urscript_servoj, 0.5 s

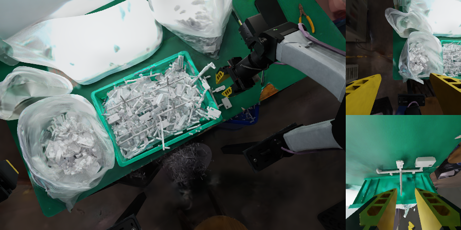R joints -5 92 55 -56 -35 89, 255 -236 70, 0 58 -82, -100 8 5, 34. L joints 13 78 98 -83 5 11, 281 359 299, 46 1 -89, 2 -100 0, 94. Camera 152 0 749, 15 -8 -99, -48 -88 0
servoj([-0.0853, 1.6068, 0.9584, -0.9848, -0.6107, 1.5597]) # right
rq_move(162) # right
servoj([0.2272, 1.3700, 1.7176, -1.4489, 0.0921, 0.1879]) # left
rq_move(0) # left

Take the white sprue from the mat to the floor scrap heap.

servoj([-0.0137, 1.6446, 0.8904, -0.7959, -0.6096, 1.6538]) # right
rq_move(165) # right
